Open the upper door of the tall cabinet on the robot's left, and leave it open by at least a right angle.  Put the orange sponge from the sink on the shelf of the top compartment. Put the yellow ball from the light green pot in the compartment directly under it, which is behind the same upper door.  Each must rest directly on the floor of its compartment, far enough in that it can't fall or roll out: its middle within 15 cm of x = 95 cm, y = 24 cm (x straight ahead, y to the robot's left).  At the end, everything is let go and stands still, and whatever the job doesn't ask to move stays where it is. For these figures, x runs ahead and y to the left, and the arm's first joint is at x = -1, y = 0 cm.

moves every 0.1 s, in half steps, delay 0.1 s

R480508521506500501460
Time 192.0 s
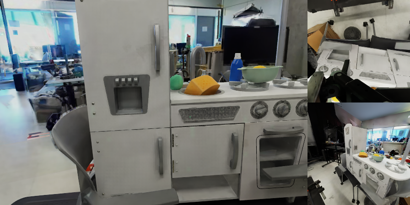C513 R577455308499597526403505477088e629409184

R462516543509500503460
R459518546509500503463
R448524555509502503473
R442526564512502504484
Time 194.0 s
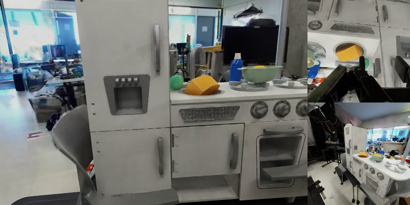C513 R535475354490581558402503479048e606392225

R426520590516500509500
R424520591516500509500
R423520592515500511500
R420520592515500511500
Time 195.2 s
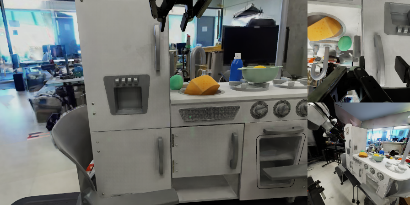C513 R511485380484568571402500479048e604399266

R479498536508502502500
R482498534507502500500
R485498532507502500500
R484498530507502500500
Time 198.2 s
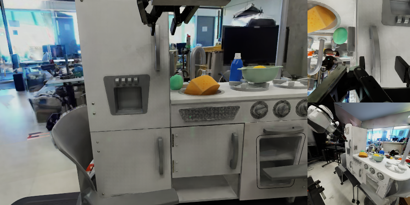C513 R506486387485564575402500480048e601403273

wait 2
R497514517
R491530533500502500500
R488544547
R484552555
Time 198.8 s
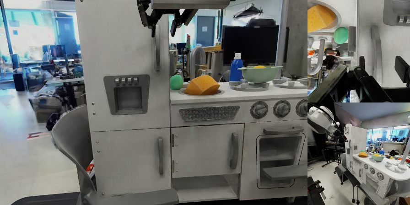C513 R506487389486564576402501481048e601404275

R484546550
R483538543
R485526535
R487516526
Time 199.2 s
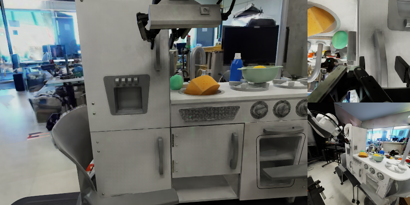C513 R505494395486564575402501481048e599409282

R490506517498500501460
R492500510500500500460
R496498505500500500460
R498498501500500500465
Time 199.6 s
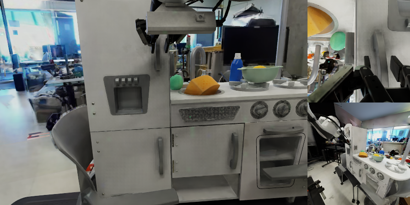C513 R504496398486564575402500481025e598412285

R500498500500498500475
R503498501500500500484
R504498502500500500487
R504498502500500500487
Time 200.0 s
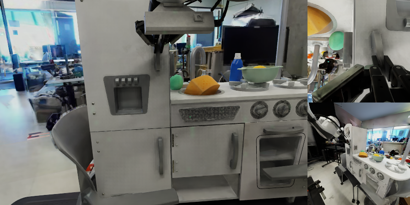C513 R503496398486564575402500482013e597412284

R504498502500500500487
R504498502
R504498502
R504498502
R504498502
R500498471500504500490
R495498443500510500490
R494498441500510500490
R487498417499510498490
R479498398499510498490
R474498392499508498490
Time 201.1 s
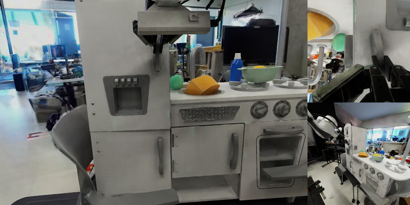C513 R502496393491563577401500489013e595410282

R462498381496510498490
R453498375494510499490
R450498381494508499490
R438498382496506501490
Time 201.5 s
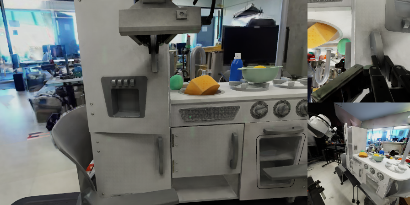C513 R499496382499563578400501498014e592408277

R431498385494506502490
R430498395494504502490
R421498399494506502490
R414498404494506502490
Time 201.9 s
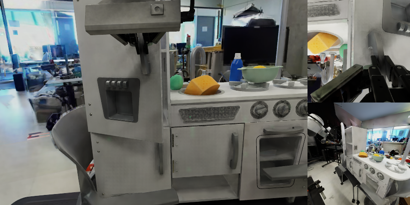C513 R493496371504562578400501504016e588407273

R421498421494506502490
R425498433494508502490
R430498444494508502490
R444498458494504502514
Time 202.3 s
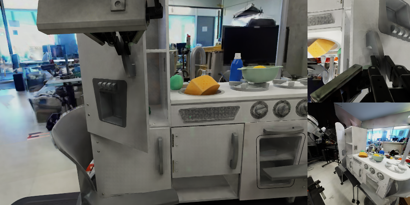C513 R484496360508562578401501510017e582409272

R454498469491500501510
R471498447491492501510
R491502426491488501500
R505508419492488498500
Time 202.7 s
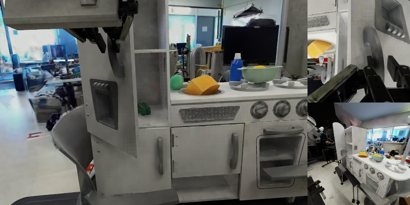C513 R478495356507562578400499509026e580409271

R536508415492480498500
R566504416492474498500
R591502418493468500500
R588500434494476499500
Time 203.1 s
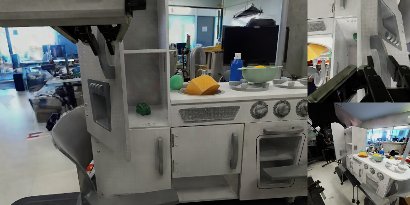C513 R480496347498563577400499498026e584405266

R601498450498472497540
R605500459498466497540
R609502468499462496540
R613502498501462494540
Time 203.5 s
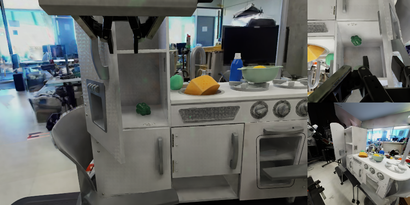C513 R489496344488564576401497487043e592398258

R607500518500464493533
R596500534498464494523
R570500524498472494514
R563502527499472496505
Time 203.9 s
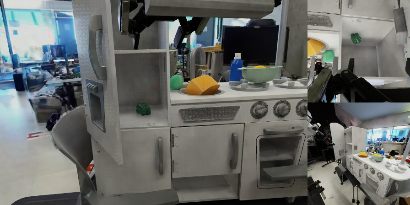C513 R505495351476563574405499470081e600395252

R558504531498470497500
R560502538498466497500
R550500534497474499500
R519500545497474502500
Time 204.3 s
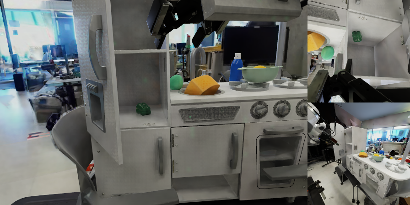C513 R513495358469563571409502459081e603395254

R487504555495472503500
R468506559495472503500
R445512562492474503500
R427514560494474502500
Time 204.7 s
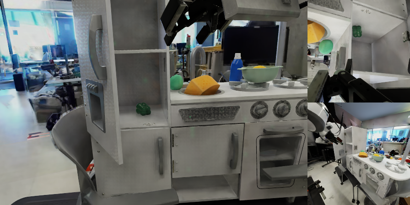C513 R515494367463563568413502451081e604397261

R414514555494476502500
R400512518492482503500
R394510480492486503500
R404506459495490503500
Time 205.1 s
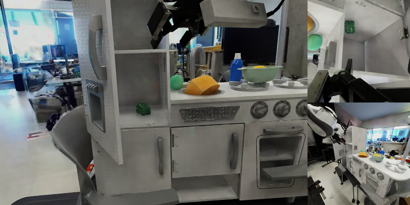C513 R504496374457564564417501444081e602402271

R412500446
R420496443498500501500
R427496443498504501500
R423498444498508501500
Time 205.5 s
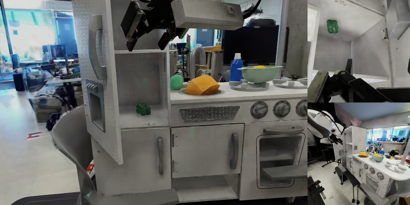C513 R492496367455564563419501442081e598403272

R421500442497510499500
R425502447496510501500
R420504451496510501500
R414504457496508501500
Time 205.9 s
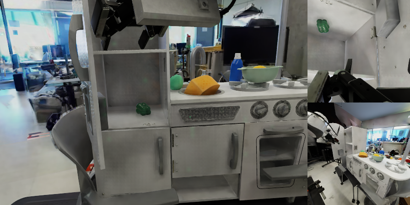C513 R482495361458563565416501445081e594403270

R417506465496508501500
R410508472496508501500
R409510477494508499500
R412510481494508499500
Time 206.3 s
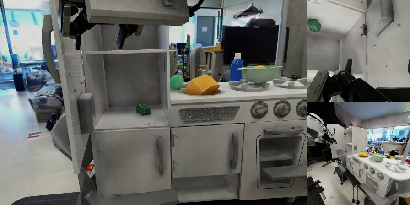C513 R471494356461563568414501449081e589405270

R432512486494504499500
R443512491494504499500
R451510495494502499500
R453508496493502497500
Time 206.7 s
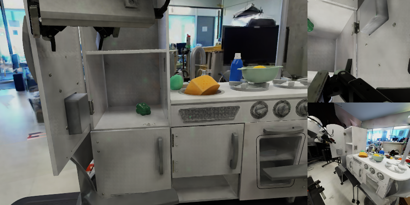C513 R461495355463562569412500453081e583409273

R457508493493502497500
R460508491495502496500
R466508489495502496500
R469508490495500496500
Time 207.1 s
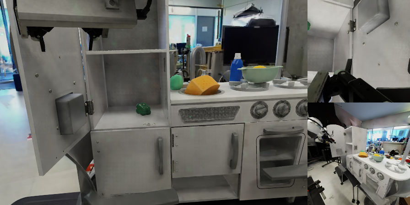C513 R456495355464562570411500454081e580412274

R470508489493500497500
R472508490493500497500
R476510490493500497500
R483510490493500497500
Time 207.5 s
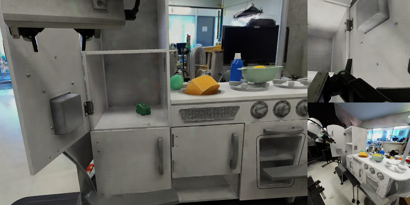C513 R453495355464562570411500455081e578413275

R488510489495500496500
R492508488495500496500
R494506487495498496500
R494506487495498496500
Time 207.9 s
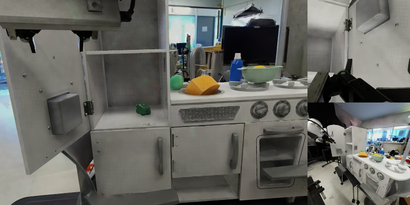C513 R452495356465562570411500455081e577414276

R494506487495498496500
R494506487495498496500
R494506487495498496500
R494506487493498497500
R495506489493500497500
R498506494
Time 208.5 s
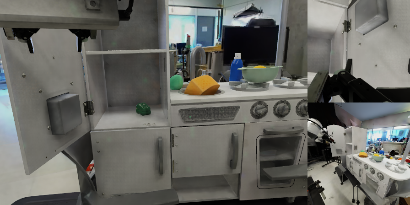C513 R451495355465563569411500455081e577414276

R501504497
R501504497
R501504497
hold
hold
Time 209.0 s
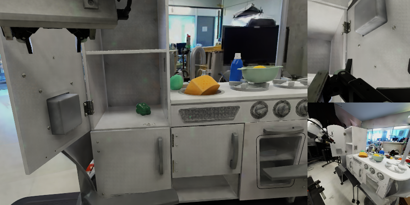C513 R451496354465564569411500455081e577414276

hold
hold
hold
hold
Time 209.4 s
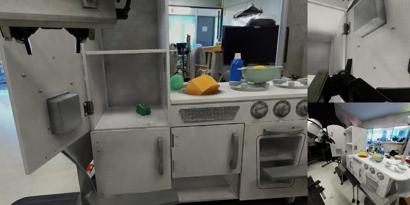C513 R451496354466564568411500455081e577415276

hold
hold
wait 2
R527502511495506506500
R555506523488512511500
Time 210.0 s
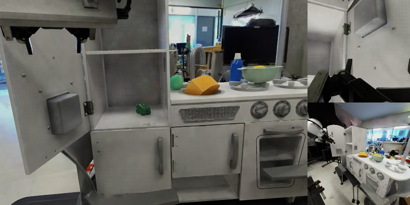C513 R452496354466565568410499455081e578415277

R560506524489514512500
R575506524485516517500
R586504519484518519500
R596502516480522521500
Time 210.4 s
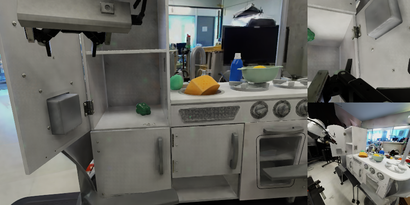C513 R460499361468568566407492463081e581414278

R579496506485518517500
R584496505485518517500
R589498506485520520500
R598500512483522521500
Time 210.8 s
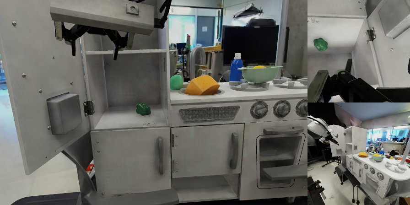C513 R470499365469571563405482473081e586411278

R583498508487518516500
R586498509485518517500
R588500508485520520500
R598500512483524521500
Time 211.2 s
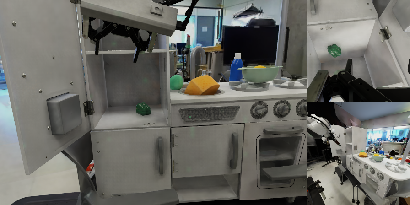C513 R481501370469573561405474483081e592409278

R582498507487520516500
R583498508485520517500
R585498507485520520500
R596498512483522521500
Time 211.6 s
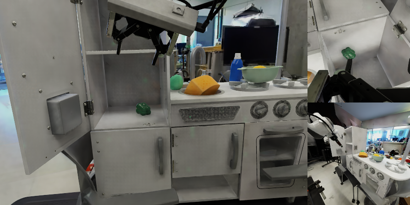C513 R491502374469576558406466495081e596407278

R581496508487518516500
R582498509487518516500
R583498511487518516500
R591500515484520519500
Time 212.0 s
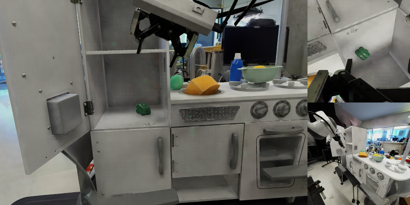C513 R503503379469578554410458508081e601406278

R573498508487516514500
R574498512489516515500
R573500515487518516500
R582502524485520517500
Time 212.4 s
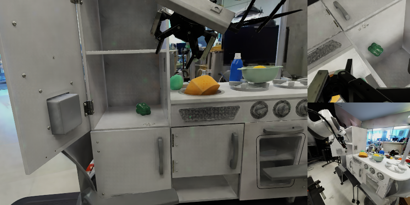C513 R513505384468580551414453520081e606406279

R566502518489514515500
R563506525489514515500
R558512531487516516500
R561516543485518520500
